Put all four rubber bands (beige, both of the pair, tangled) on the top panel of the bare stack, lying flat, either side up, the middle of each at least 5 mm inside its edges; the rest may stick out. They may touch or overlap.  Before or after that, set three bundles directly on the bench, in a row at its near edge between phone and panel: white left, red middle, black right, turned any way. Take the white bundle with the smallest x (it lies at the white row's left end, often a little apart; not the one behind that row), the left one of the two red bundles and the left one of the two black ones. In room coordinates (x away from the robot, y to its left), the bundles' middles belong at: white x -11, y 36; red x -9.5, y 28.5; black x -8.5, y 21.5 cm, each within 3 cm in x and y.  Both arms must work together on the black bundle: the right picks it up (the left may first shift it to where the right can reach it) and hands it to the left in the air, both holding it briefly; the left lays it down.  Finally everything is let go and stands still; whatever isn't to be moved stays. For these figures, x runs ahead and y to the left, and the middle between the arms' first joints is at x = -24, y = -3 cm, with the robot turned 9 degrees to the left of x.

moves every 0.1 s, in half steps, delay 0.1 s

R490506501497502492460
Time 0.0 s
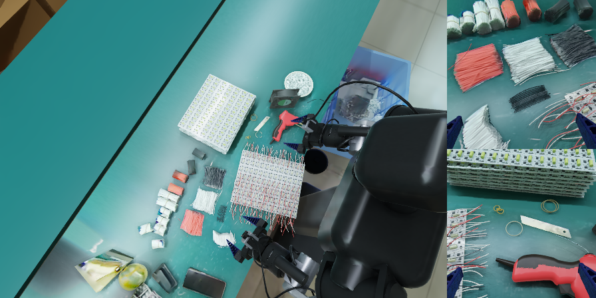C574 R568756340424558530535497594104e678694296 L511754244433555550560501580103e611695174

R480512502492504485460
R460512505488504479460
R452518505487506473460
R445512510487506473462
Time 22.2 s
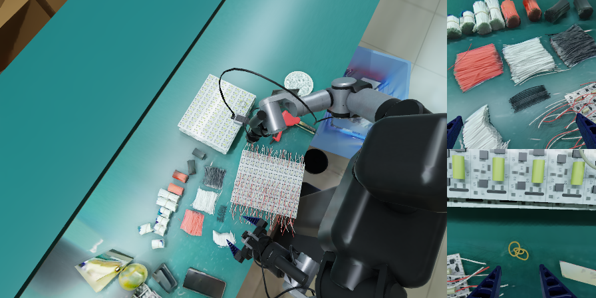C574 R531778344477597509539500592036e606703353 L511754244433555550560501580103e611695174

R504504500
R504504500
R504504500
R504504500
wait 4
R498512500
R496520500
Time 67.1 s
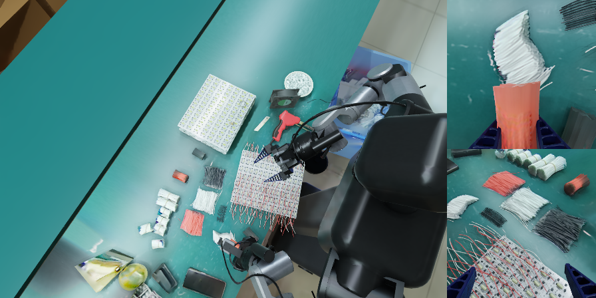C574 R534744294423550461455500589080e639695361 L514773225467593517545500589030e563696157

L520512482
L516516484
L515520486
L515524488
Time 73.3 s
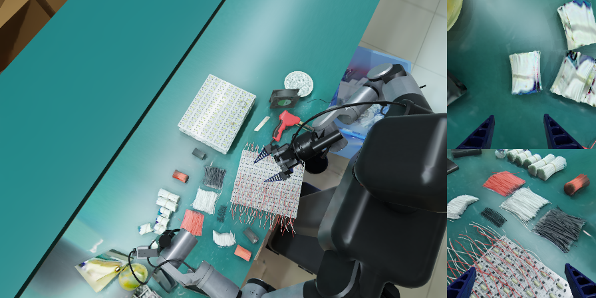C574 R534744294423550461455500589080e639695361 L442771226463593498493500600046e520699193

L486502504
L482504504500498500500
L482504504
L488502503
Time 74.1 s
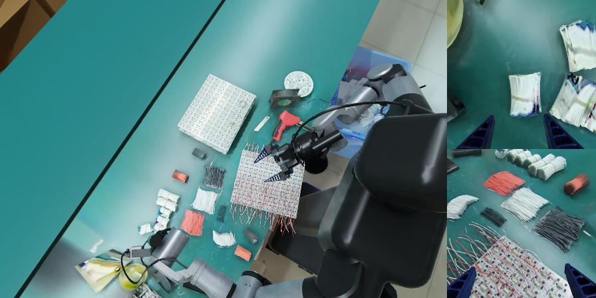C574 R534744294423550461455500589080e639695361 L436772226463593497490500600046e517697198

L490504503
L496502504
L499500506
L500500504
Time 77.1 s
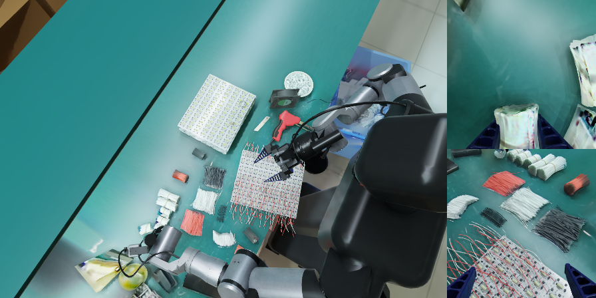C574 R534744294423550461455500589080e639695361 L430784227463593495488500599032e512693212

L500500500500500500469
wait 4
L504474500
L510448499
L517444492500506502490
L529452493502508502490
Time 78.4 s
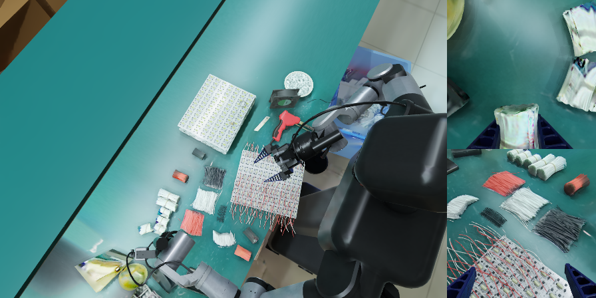C574 R534744294423550461455500589080e639695361 L442773224463593498496500600032e521699192

L554498482500512500490
L556498481500512500490
L556498481500512500490
L554498482502512500490
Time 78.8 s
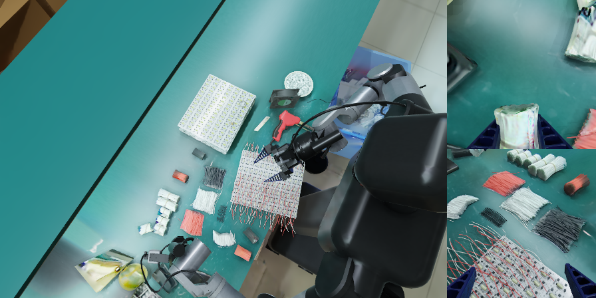C574 R534744294423550461455500589080e639695361 L453772221463593502505500600032e529701181

L554498482500512500490
L554498482500514500490
L556500483500514500490
L554498480500512500490
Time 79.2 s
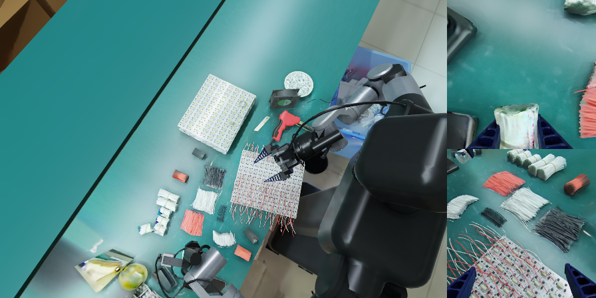C574 R534744294423550461455500589080e639695361 L465773217464593506515500599032e537700172

L554498482500512500490
L554498482500512502490e548494466
L556498483500512500490e550492466
L556498483500512500490
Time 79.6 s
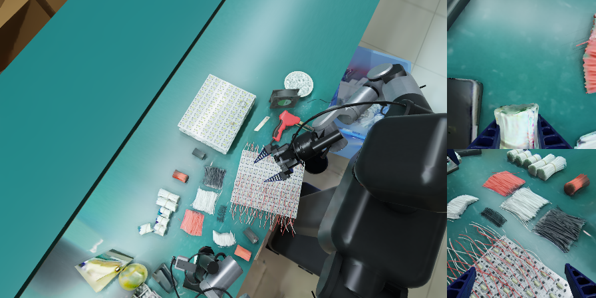C574 R534744294423550461455500589080e639695361 L477772214464593509524500597032e546698164

L554498482500514500490
L554500480500512500490
L554498482500512500490
L556498481500512500490
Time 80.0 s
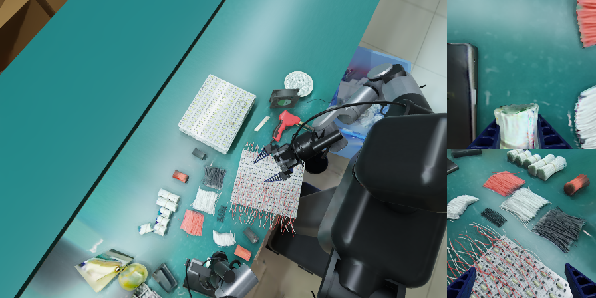C574 R534744294423550461455500589080e639695361 L488773211465593513533499595032e556694157

L554500482500512500490
L554500480498514500490
L544504483498510500490
L537508486500508500490
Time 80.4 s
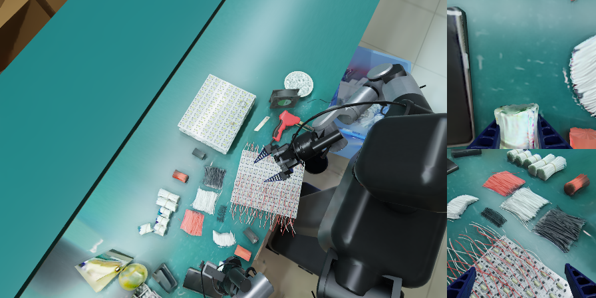C574 R534744294423550461455500589080e639695361 L500773207466593516541500591032e565689152

L529514491500506500490
L525516489500504500490
L521520494
L517524492498504500490
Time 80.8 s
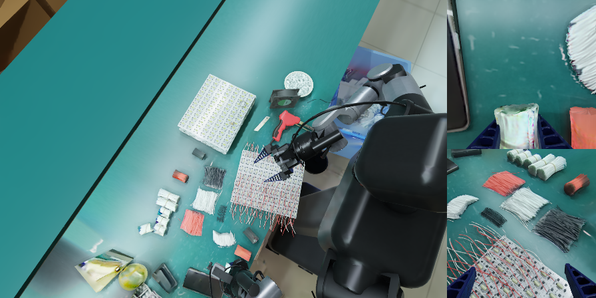C574 R534744294423550461455500589080e639695361 L505776206467593518545499589032e570687151

L511516495
L507514495
L506516495
L506518495
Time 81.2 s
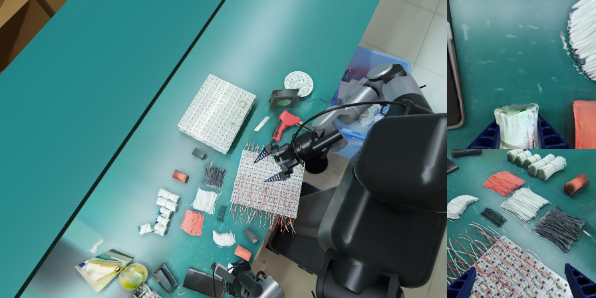C574 R534744294423550461455500589080e639695361 L507779205467593517547500588032e572688151

L504512498
L502508498
L500510500
L500512498
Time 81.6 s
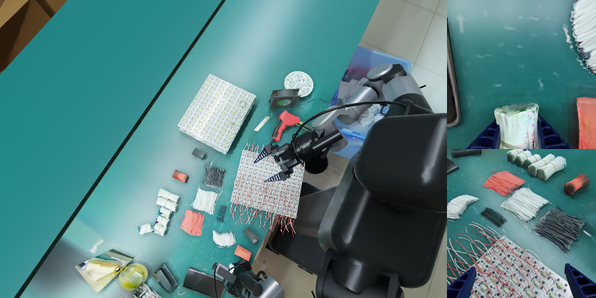C574 R534744294423550461455500589080e639695361 L508782204467593517546500589032e572689152

L500512500
L498510500
L498504500
hold
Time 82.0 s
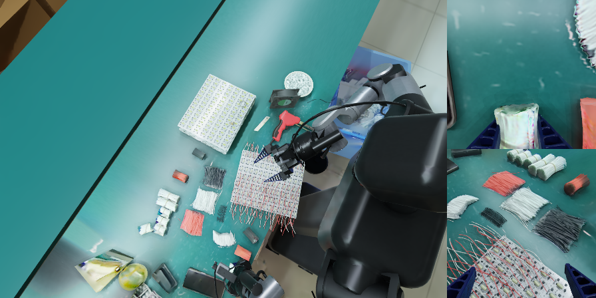C574 R534744294423550461455500589080e639695361 L508784204467593517546500589032e573690152

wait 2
L498500500500502500516
L498500500500500500516
L500500498500500500513
hold
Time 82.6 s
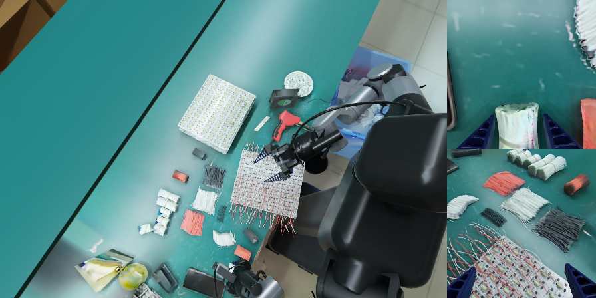C574 R534744294423550461455500589080e639695361 L508784204467593517547500588046e573689152

hold
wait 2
L496462502
L491424507
L485412512
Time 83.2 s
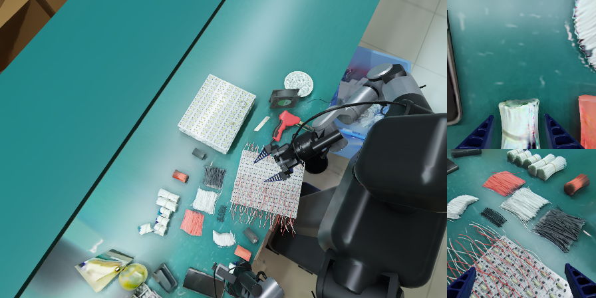C574 R534744294423550461455500589080e639695361 L508779204468593517546500589047e572687151

L491420509
L495454507
L498486504
hold
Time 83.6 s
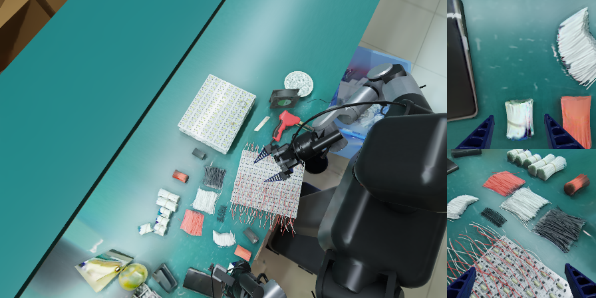C574 R534744294423550461455500589080e639695361 L506766205467593517547500588047e569681148

hold
hold
hold
hold
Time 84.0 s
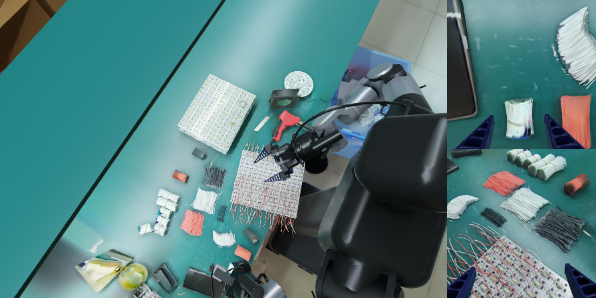C574 R534744294423550461455500589080e639695361 L506766205467593517547500588047e569681148

hold
hold
hold
hold
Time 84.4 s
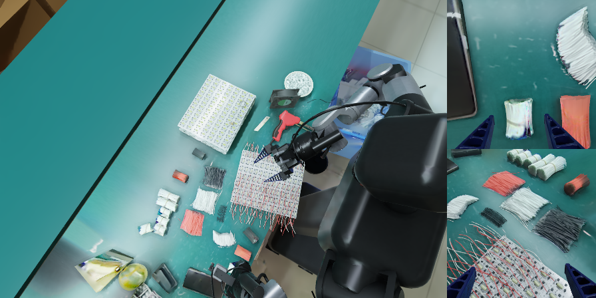C574 R534744294423550461455500589080e639695361 L506766206467593517547500588047e569681148

hold
hold
hold
hold
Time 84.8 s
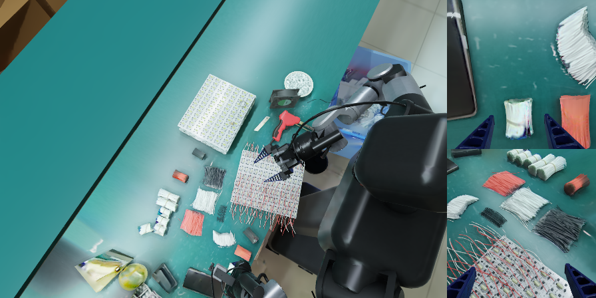C574 R534744294423550461455500589080e639695361 L506766206467593517547500588047e569681148

done
